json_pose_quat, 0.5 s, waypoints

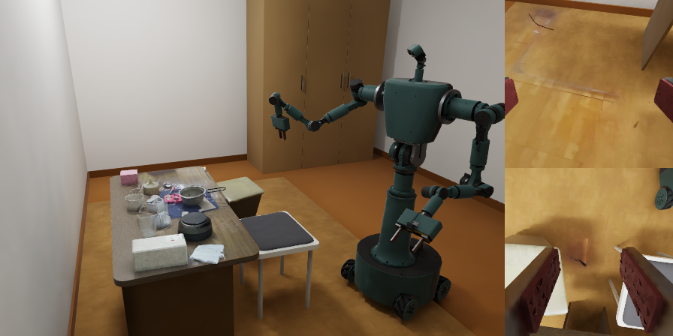R 344 -729 157, -21 1 -98, 6 100 0, 36. L 607 418 21, 81 3 -59, 2 -100 -2, 86. Base. Head -45 39. Camera 1822 1197 822, -51 -79 -34, -84 54 0
{"right": {"position": [0.344, -0.729, 0.157], "rotation": [0.105, -0.028, -0.994, -0.003], "gripper": 0.036}, "left": {"position": [0.607, 0.418, 0.021], "rotation": [0.015, -0.892, -0.002, -0.453], "gripper": 0.086}, "base": [0.000, 0.000, 0.000], "head": [-0.778, 0.679]}

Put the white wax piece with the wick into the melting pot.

{"right": {"rotation": [0.105, -0.027, -0.994, -0.003]}, "left": {"rotation": [0.015, -0.891, -0.002, -0.453]}, "base": [0.022, 0.010, 0.029]}
